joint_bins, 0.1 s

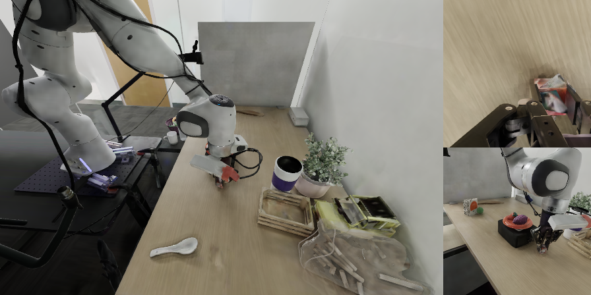R joints -6 31 -4 -115 5 145 -80, 592 -101 28, -1 0 -100, -91 41 1, 28. Camera 624 -523 539, -5 78 -62, 100 7 0

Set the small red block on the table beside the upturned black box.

128 128 128 127 128 129 129 180
